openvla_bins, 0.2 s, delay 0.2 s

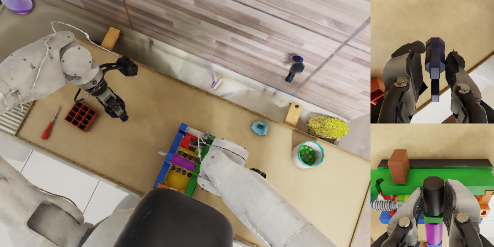R 69 138 917, -1 21 98, -40 90 -19, 21. L -196 -36 1001, 35 53 77, 61 50 -62, 21. Camera 1060, 0 -21 -98

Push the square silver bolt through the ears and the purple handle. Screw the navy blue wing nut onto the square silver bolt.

128 128 128 128 128 128 35 137 143 121 107 141 111 0
